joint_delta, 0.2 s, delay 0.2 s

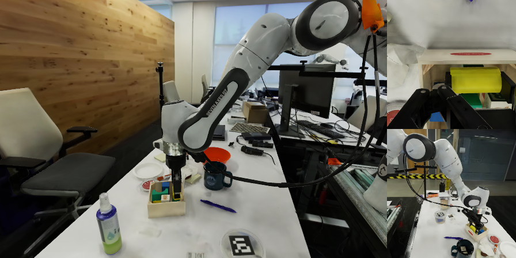R joints -4 52 5 -94 -7 145 -17, 665 13 60, -2 0 -100, -39 92 1, 60. Camera 451 578 523, 25 -91 -33, -96 -26 1

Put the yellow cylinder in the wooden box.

R503504497496498519507514
